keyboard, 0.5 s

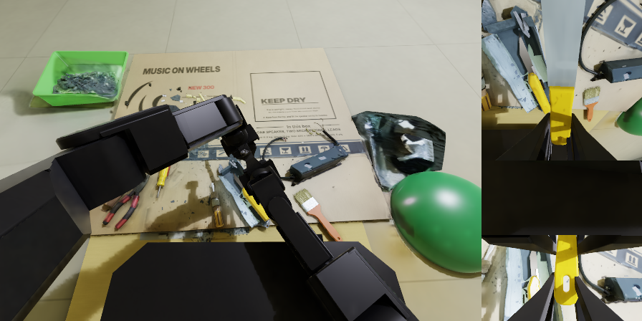R 38 588 313, -13 69 71, 87 -26 41, 19. L 21 577 349, 33 94 -10, 87 -27 41, 21. Base. Camera 757, 0 86 50, 100 1 0

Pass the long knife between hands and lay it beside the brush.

R> x9 L> a1 f2 s2 z17
